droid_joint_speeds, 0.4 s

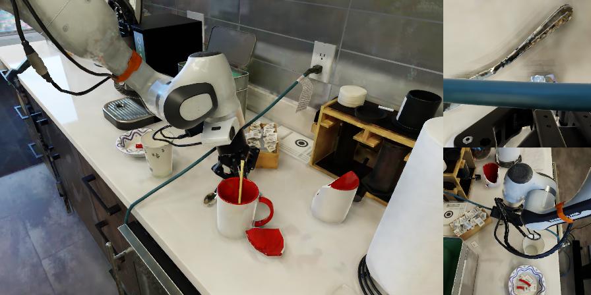R joints 9 30 -20 -108 -1 151 93, 674 -145 23, 18 -20 -96, 96 -16 22, 14. Camera 246 -576 533, 53 64 -55, 78 -63 1

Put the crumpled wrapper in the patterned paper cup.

[-0.34, -0.58, 0.30, -0.32, 0.70, -0.20, -0.55, 1.00]
